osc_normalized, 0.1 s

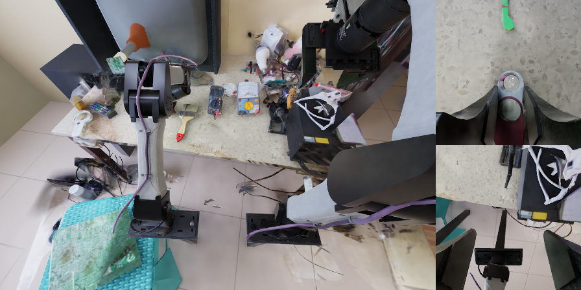R 276 -224 324, 51 1 -86, 0 -100 0, 87. L 484 302 27, 10 85 -52, 99 -13 -1, 32. Camera -76 0 568, 56 4 -83, 4 -100 -2

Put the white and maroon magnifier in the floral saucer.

[0.000, 0.000, 0.000, 0.000, 0.000, 0.000, -0.99, -0.002, -0.028, 0.099, 0.019, -0.018, -0.007, 1.00]
